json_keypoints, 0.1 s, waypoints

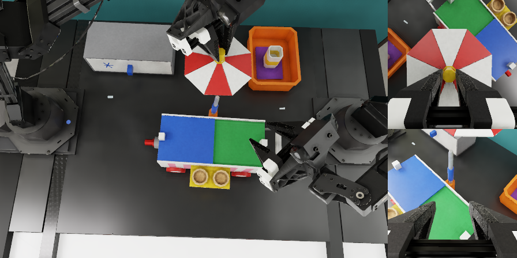R -84 -131 252, 62 58 -53, 69 -72 3, 47. L 58 -35 326, -35 -34 -87, -70 71 0, 15. Camera -219 13 791, 26 0 -97, 3 -100 1
{"right": {"points": [-158.6, -200.1, 315.4, -106.8, -106.8, 251.2, -60.8, -154.8, 253.0]}, "left": {"points": [99.8, 6.6, 430.8, 45.3, -22.0, 326.3, 70.2, -47.2, 326.2]}}

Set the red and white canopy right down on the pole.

{"right": {"points": [-159.5, -200.8, 315.8, -107.5, -107.7, 251.7, -61.9, -155.1, 253.5]}, "left": {"points": [60.8, 4.8, 431.5, 12.1, -33.1, 328.1, 26.7, -46.8, 328.1]}}
